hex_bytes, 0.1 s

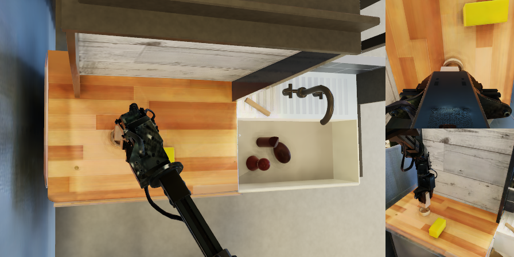R 77 632 20, 3 100 1, -6 1 -100, 28. Camera 792, 30 95 5, 95 -30 0

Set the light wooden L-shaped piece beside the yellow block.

8A48147E98148057E4B7A
